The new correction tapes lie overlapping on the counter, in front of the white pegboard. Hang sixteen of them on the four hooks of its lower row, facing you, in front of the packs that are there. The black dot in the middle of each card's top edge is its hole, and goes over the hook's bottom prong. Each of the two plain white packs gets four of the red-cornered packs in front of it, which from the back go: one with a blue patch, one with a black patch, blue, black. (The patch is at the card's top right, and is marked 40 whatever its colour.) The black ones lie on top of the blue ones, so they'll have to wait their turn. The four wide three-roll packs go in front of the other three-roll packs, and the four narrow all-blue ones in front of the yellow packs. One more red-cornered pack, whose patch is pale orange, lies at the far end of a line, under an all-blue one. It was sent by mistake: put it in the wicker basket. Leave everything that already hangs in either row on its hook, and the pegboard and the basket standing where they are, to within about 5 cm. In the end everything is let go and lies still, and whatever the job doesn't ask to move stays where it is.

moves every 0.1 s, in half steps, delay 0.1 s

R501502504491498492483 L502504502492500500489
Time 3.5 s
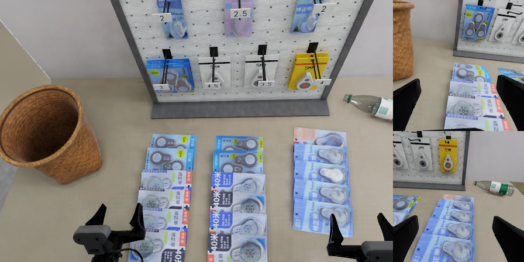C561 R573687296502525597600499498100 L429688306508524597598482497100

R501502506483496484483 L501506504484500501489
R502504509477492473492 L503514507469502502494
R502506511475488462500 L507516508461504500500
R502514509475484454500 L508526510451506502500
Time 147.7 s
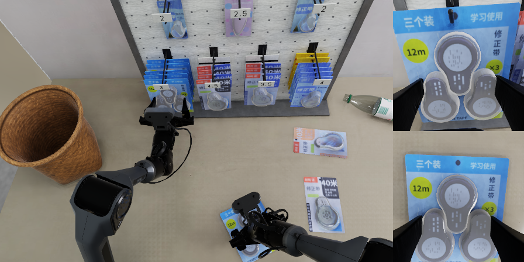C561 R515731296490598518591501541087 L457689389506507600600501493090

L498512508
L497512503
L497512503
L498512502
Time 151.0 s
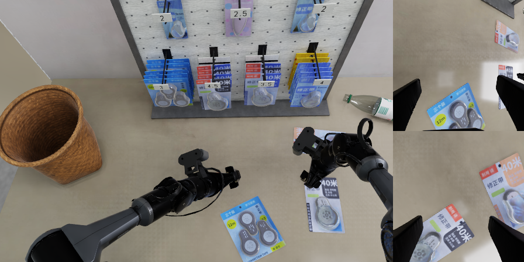C561 R563712338488598517561494579088 L497703324546579540585448506099

R585478582507454504500 L550534390447486526500
R583476581509452504500 L545532393453484529500
R576476576511454504500 L537530402460482532500
R569476570513456505500 L532528409464482533500
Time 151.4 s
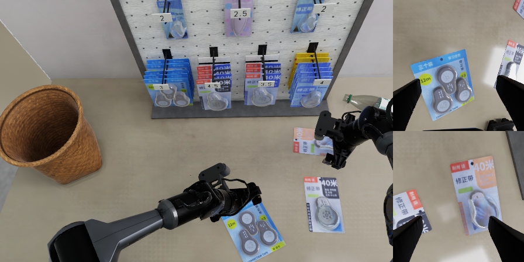C561 R577712352483597517539491592088 L508707307535591520588460526099

R557478559513462505500 L525526423471482531500
R548478551513468505500 L516522434478484528500
R526478530509480504500 L503516458486490519500
R509478514507488504500 L493512476493494515500
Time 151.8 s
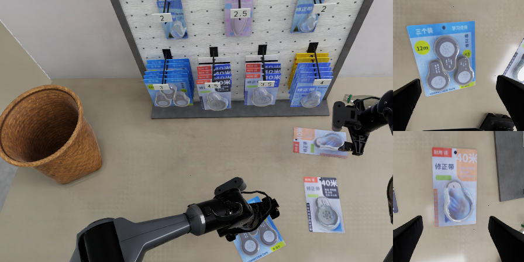C561 R588712362479596519521486597088 L515709296522597509589476539099

R499478504503496503500 L488510489496498509500
R497478503 L488508491498500510500
R497478503 L488508491498502508500
R498478502 L488508491498502508500
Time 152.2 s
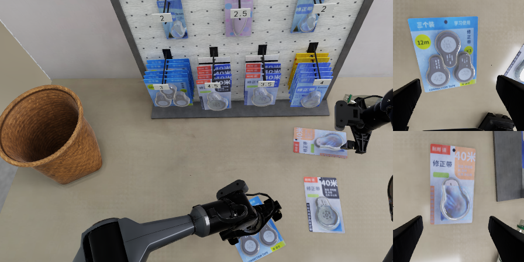C561 R588712363478596519518485597088 L515709295521598508589478541099

R498482502 L489508494498502508500
R500486502 L491506496
R502488502 L494504499
R502490500
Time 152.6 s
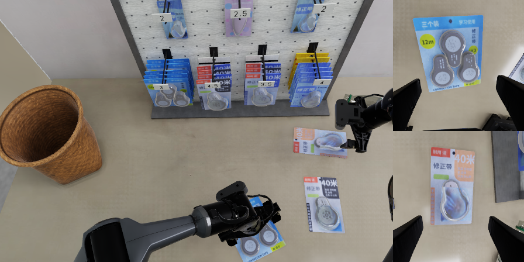C561 R588710363477595519518485597088 L514710294517598507590481540099

R502492500
R500494500
hold
hold
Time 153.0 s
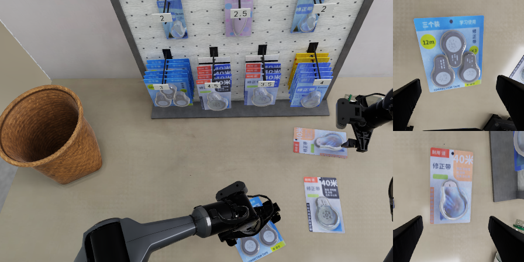C561 R588709363477595520518484597088 L514710294517598507590482540099

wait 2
R500520502498500502500 L504518501497500503500
R500538502493500503500 L507538504496500507500
R499566504487500505500 L507564504495500513500
R501588504482500506500 L509578506492500517500
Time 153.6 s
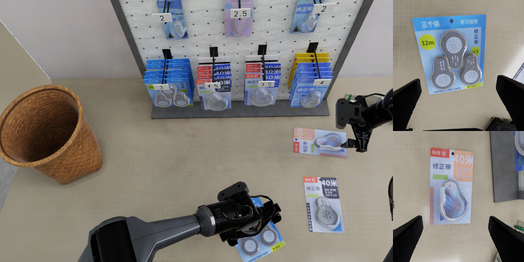C561 R588711363476595519518485597088 L514714294514599506590485540099

R500592500482500506500 L507578504492500517500
R500586498483500504500 L505572503493500515500
R500568498487500503500 L503556503496500511500
R500554498491500502500 L502544502496500507500
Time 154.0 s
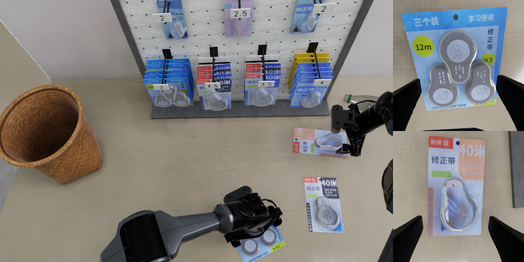C561 R588724364474596510518494598088 L515727294504600502591496541099

R498540498493500503500 L502528502
R500530498 L502520502499500504500
R500522500 L498518502
R502516500 L496516501
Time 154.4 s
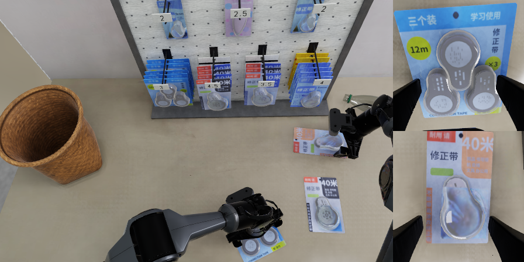C561 R588729363472596507518498598088 L515731295501600501591499541099

R502514500 L500506502
R502514500
R502514500
R502514500
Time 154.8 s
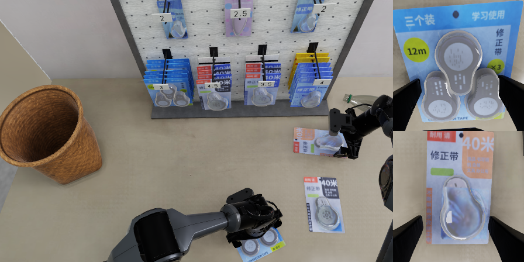C561 R588729363472596507518498598088 L515732295500600500591500541099

R502512500
R502506502
hold
hold
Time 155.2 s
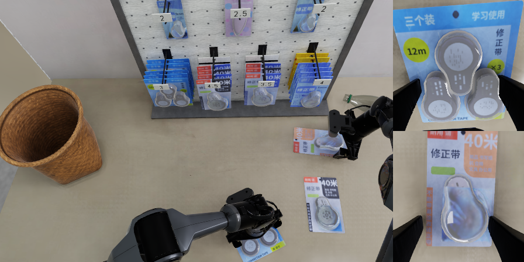C561 R588730363472596506518499598088 L515732295500600500591500541099

hold
hold
hold
hold
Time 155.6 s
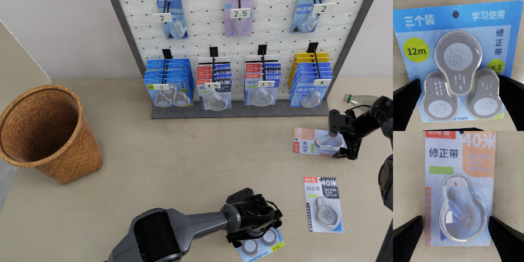C561 R588730363472596507518498598088 L515732295500600500591500541099

hold
R500500500498500500460 L500500500500500498460
R500502500498500500460 L500500500500500500460
R498502500498500500460 L500500500500500500460
R499504496498500500460 L498500500498498500460
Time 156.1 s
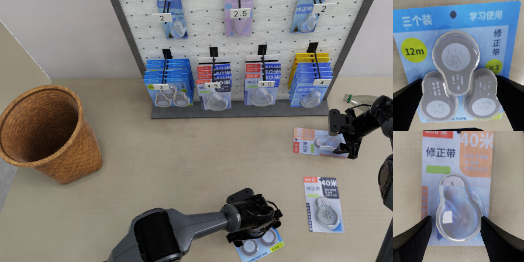C561 R588730364472596507518498598064 L515732295500600500591500541093

R499494496498500500460 L500494500500500498460
R499486496500500498460 L500486498501500496490
R499468496504500499490 L498466498502500492490
R499448496507500497490 L498448498504500489490
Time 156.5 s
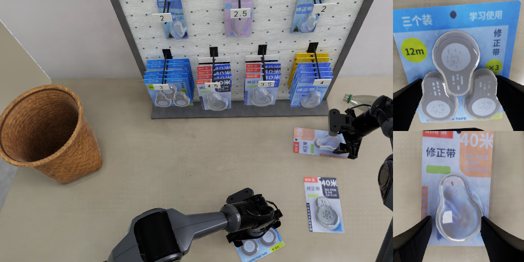C561 R588730364472596508518498598064 L515732295500600500591499541093

R484444486503508495490 L489440514508504481490
R469448475499516494490 L480444528511510478490
R449462460491526492490 L467452548516514473490
R434472455490532492490 L463458559521518470490
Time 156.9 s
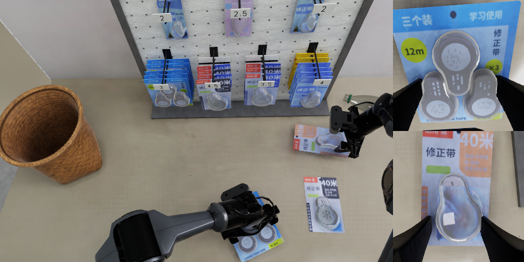C561 R586722361474596509524497597064 L513724297510599504592489538093

R423480449490538490490 L456462570528520467490
R418482446488540487490 L453464578531522468490
R412486442490544488490 L449466583539520470490
R411488440492546488490 L449466587543518470490
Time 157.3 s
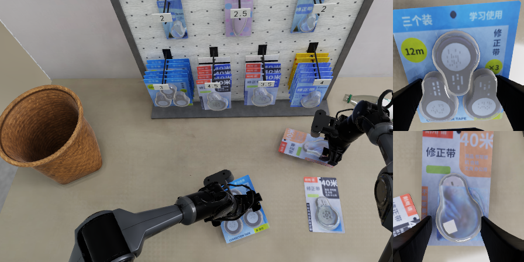C561 R573720352481598506543503590064 L504719309526595516592471524093

R407490437494546489490 L445464593550516476490
R407492439496546489490 L442462598556516479490
R405494439500546490490 L437462601562514489490
R403496438502546490490 L435462605567514494490
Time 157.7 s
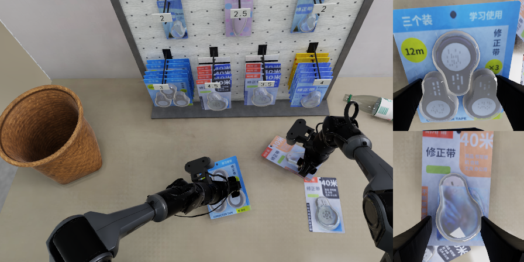C561 R557719342489599504565504576064 L494716324539585536590456506093

R403496438504544491490 L433460602567510500490
R435496461505530495490 L456466570551508503490
R435496461507530495490 L452462573554504507490
R428496456509532496490 L442460582559496513490
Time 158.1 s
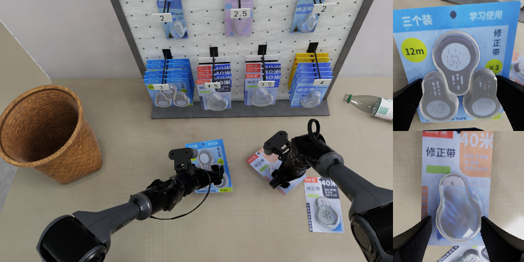C561 R542719332495600506580501560064 L484712338542571557590458486093

R409498446511538496490 L424456596568494519490
R400500442513538499490 L417456599568488527490
R402500442514538501490 L414456598565484530490
R403498445516538503490 L415452590563478532490
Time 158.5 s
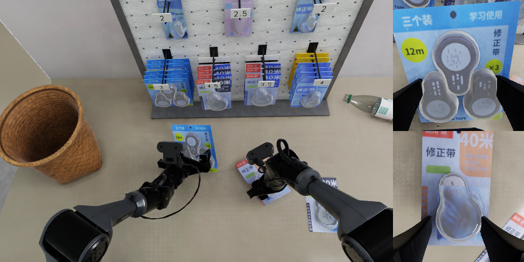C561 R528720324499599510590496543064 L473707353534551579594475476093

R405498445515538505490 L416448584560476533490
R409498450517536506490 L425442574553474530490
R410500450517534508490 L432436567548474525490
R415500457516530510490 L453428555539480510490
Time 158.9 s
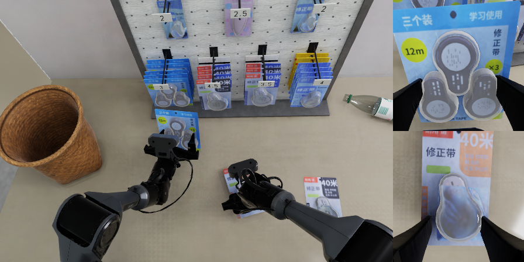C561 R512720314501598517597495522064 L461701366517531594598499482093

R416500462516528510490 L468426544531484500490
R429500470516524510490 L481436531522490494490
R440500477514520509490 L485446521517492496490
R462500488509512506490 L489458514513494497490
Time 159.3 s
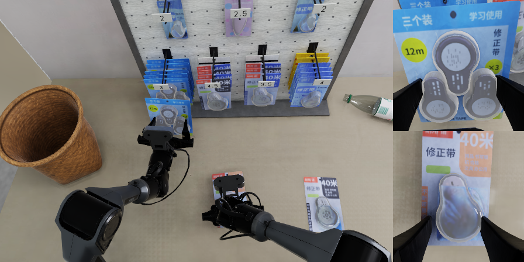C561 R500721307500597525600498506064 L457694373510519598599504489093

R478498497507506504490 L492464509511496496490
R491498502 L492468507509496496490
R495498503 L493470505509496496490
R495498503 L493470505509496496490
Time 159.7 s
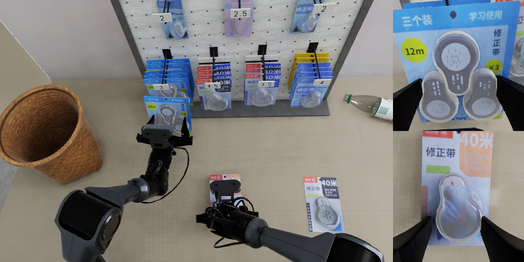C561 R497721305500596527600500501064 L456693374510517598599504489093

R495498503 L495470505509496496490
R496498501 L495476505509498498490
L497484503
L498492500
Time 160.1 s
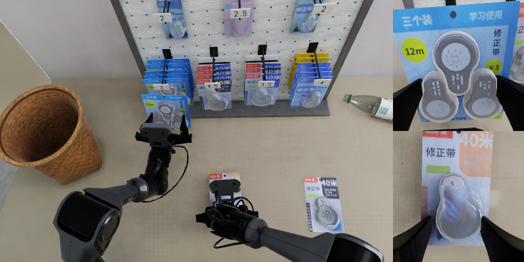C561 R497721306500596529600500502064 L456690374509514599600503491093

L500498500
hold
hold
hold
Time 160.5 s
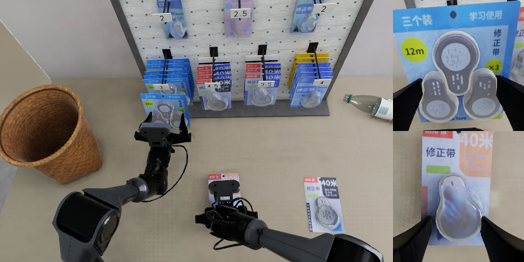C561 R496721306499596529600500502064 L455689374508513599600503491093

R502506500500498500490 L503502507
R504512501 L503502515500500500490
R504524499 L504504521500498498490
R507534497 L503512523
R509540498 L503518523
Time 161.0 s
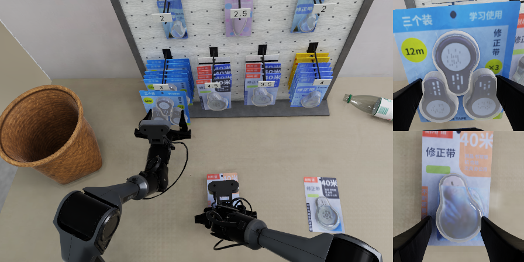C561 R495722306498595530600501503064 L456687377508511599600502492093

R509540498 L501520523
R507536495 L503522523498498502490
R507532495 L506526522
R507524495 L506526522
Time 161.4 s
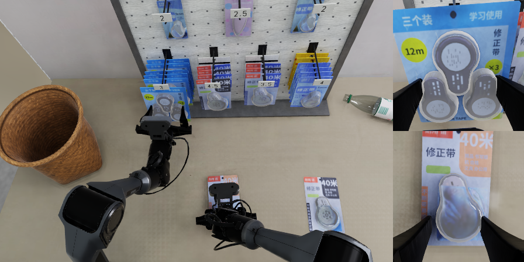C561 R496727306498596530600501503064 L456688380507510599600502493093

R507518495 L502522521
R509514496 L502518521498498500490
R509512496 L504514521
R509510496 L506510518498500498490
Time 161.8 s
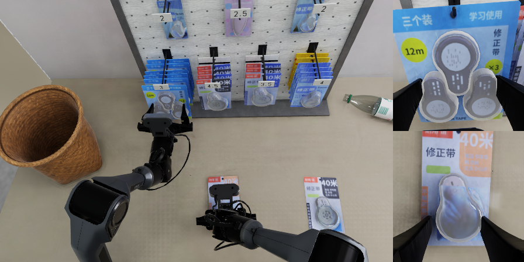C561 R496729307498595530600501503064 L456690384506510599600502494093

R509508496 L504508517500500498490
R509506496 L502510511
R510506494 L501512506
R507506495 L502512502
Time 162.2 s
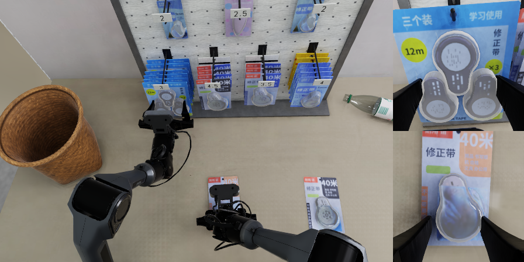C561 R496730306498596530600501503064 L456689386505509599600501495093

R505504497 L504512501
L504512501
L504510501
L504508501
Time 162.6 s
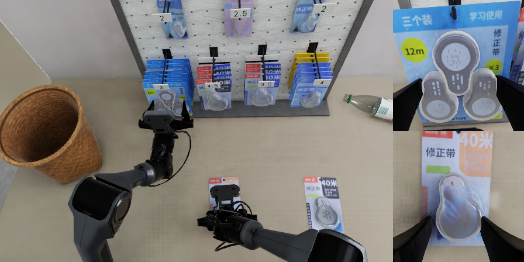C561 R497730306499596529600500503064 L456690386505509599600501495093

L504506501
L502504500
hold
hold
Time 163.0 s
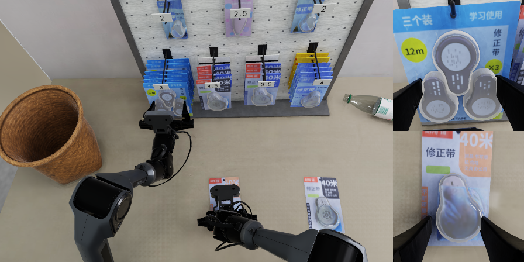C561 R497730306499596529600500503064 L456691386506509599600501494093

hold
R500500500498500500515 L500502498498500500514
R500500500498500500515 L500502498498500500509
R500490498500500502512 L500500490498500500507
R500480500501500504500 L498502481
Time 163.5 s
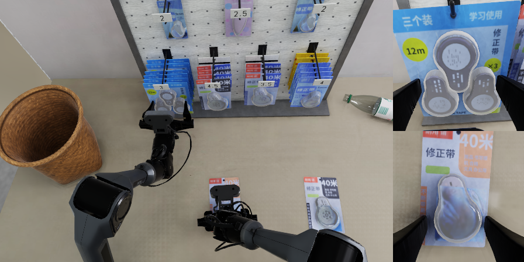C561 R497731306499596529600500503077 L456691386506509599600501494099

R498454500504500511500 L497502458493502503500
R495428503508500518500 L495502436491504502500
R514424503508500518512 L513510419480516496488
R534430503505498515512 L531520411472528488488
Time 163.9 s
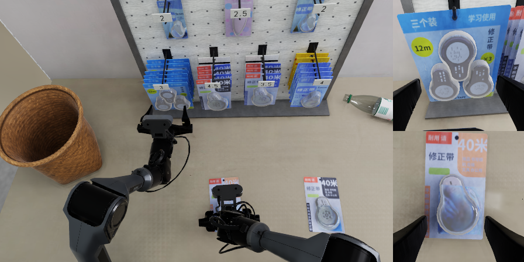C561 R497725305495595531600504504080 L456690381507512599600501493097

R561446503502498511506 L552532403457536481493
R575454502500498508500 L563540395450542477500
R588462500501498506500 L567546388441540477500
R596466500499496506500 L568550382437536480500
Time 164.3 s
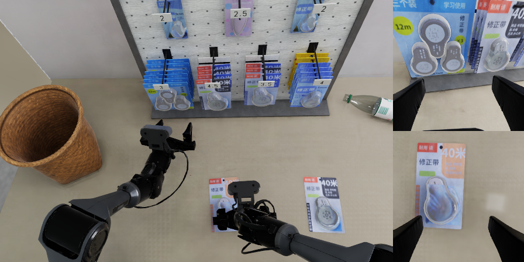C561 R508717305491594531600508505088 L464692366528529592596486475088

R602472501 L567550379434526486500
R606474500 L565550377432518492500
R608478501505500503500 L561548376433506496500
R610478501507502504500 L559544380435498498500
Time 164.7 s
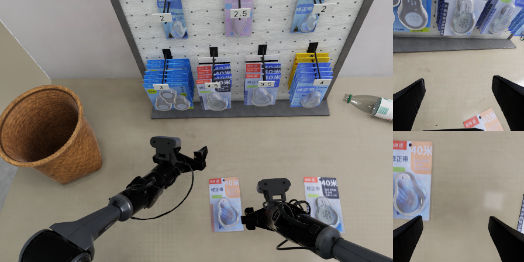C561 R527714303490595529599509506088 L476698347544554572589467470088

R610480503508506502500 L554534393444492502500
R569484504507504504500 L535522422462490504500
R569486504508504502500 L533520423465486509500
R579486505510506502500 L535522422474484517500
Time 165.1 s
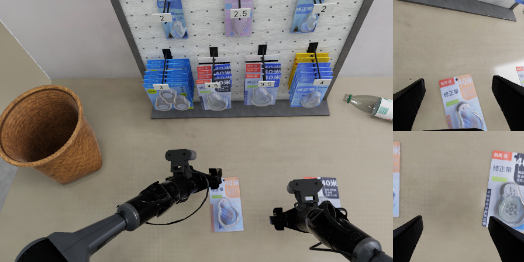C561 R543713303491595531600508504088 L485703331542573554590460483088

R597484504512510501500 L539524412475484521500
R595486504513510499500 L534528417485480523500
R589486505513512497500 L529532424494482527500
R576486506513510497500 L521530441503482525500
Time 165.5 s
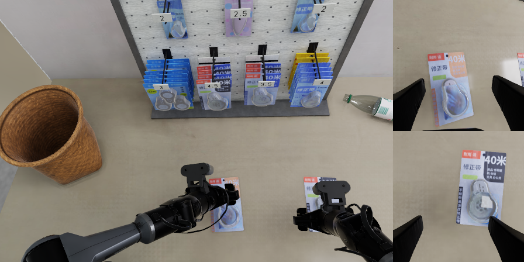C561 R559712302494594535600507498088 L493706317531582549594467495088

R566486508513510497500 L516524454507482524500
R539486508511506498500 L503516474507488516500
R516486510510504500500 L494510489504492511500
R504488511508502502500 L488508497502496509500
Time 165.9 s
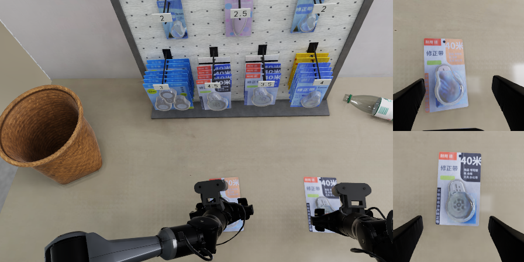C561 R568711301498593538600504495088 L498708310522582552597474501088

R502488511508502502500 L488508499502498509500
R500488510506502501500 L488506499500498508500
R500490510506502501500 L490506500501498506500
R500490508 L492504498
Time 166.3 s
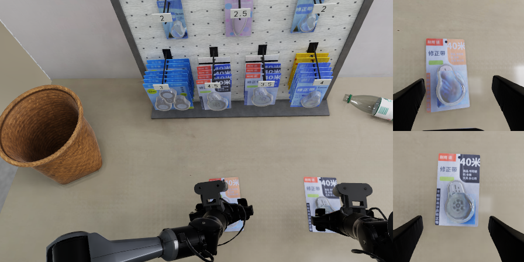C561 R569711301498592539600504495088 L497709310520582553597476501088

R500492508 L494504499
R501494506 L496504499
R499496506 L496502499
R499496504
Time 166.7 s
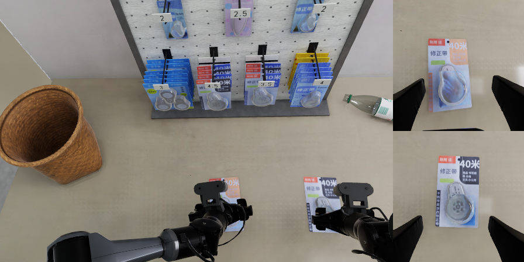C561 R569711302498592540600505494088 L496709310518583553597477502088

R499496504
hold
hold
hold
hold
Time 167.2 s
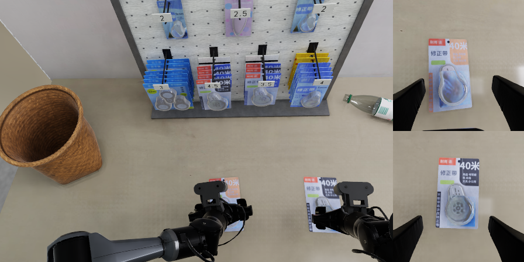C561 R569710302498591541600505494088 L496709310518583553597477502088

hold
R500520500488500499500 L498520500499500506500
R500540502478500499500 L498540500496500511500
R500566502464500498500 L498566500494500519500
R500584502453500498500 L500580500493498523500
R500584502455500499500 L504576501493498521500
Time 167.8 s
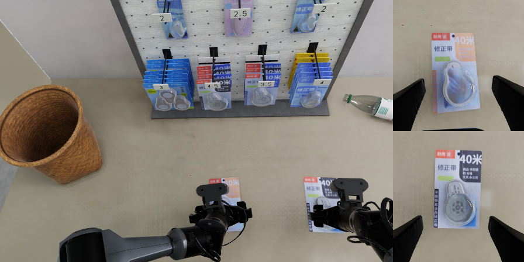C561 R569716303499596529600503493088 L495717310511585551599486502088

R500578500461500500500 L507568504494498517500
R499562494469500500500 L509550504495500513500
R499550494476500499500 L509540504498500510500
R501534494484500499500 L509524504
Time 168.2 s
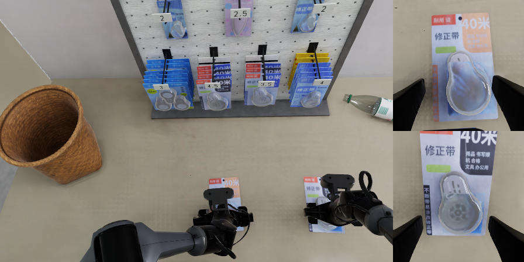C561 R569728304499600509600501492088 L494728309501588548600498503088

R501526494488500499500 L509516504500500502500
R500516492492500500500 L509506504
R499512494494500499500 L511500504
R499508494 L511496504
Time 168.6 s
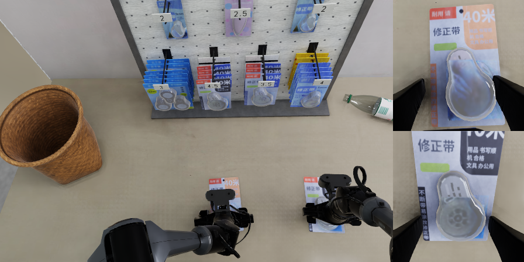C561 R569731304499600504600501492088 L494731309498588547600501503088

R501506494 L511496504
R501506494 L511498504
R502506492 L509498504
R502506492 L507498504
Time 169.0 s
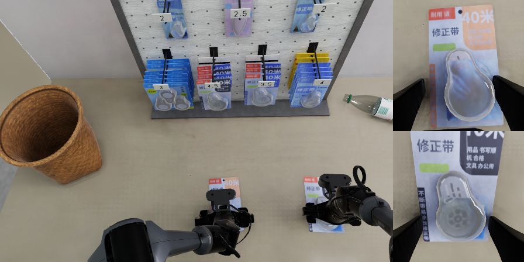C561 R569731304499600503600501491088 L494731309498588547600500503088

R501504494 L505498503
R501502496 L503500503
R501502496
hold
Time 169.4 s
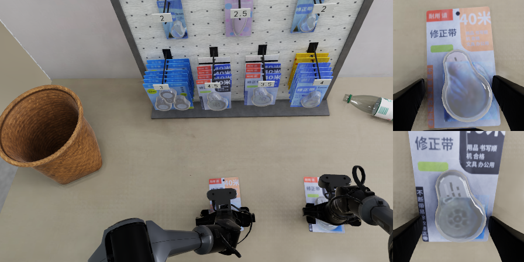C561 R569732303500600502600500491088 L495731310499588547600500503088

hold
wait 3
R498502498498500500460 L500500498500500502460
R498502498498500502460 L500500500500500502460
R500502498498500502460 L500500500500500502460
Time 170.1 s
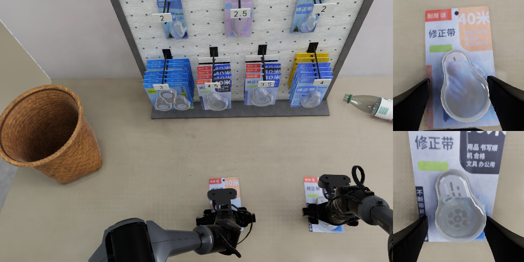C561 R569732303500600502600500492071 L496731310499588547600499503069

R500502498500500500460 L498502500500498502460
R500492500504500501460 L498492500500498500460
R500484500506500501460 L496484499501498496460
R500466500516500501490 L496466499502500492490
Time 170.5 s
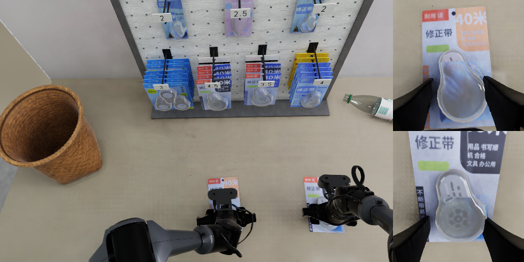C561 R569732303500600502600500492068 L496731310499588547600499503064

R500448502524500501490 L498448500505500487490
R489448514532498505490 L474434509506500491490
R480454526535498508490 L449430518505498497490
R468462546539496510490 L416424529505498507490
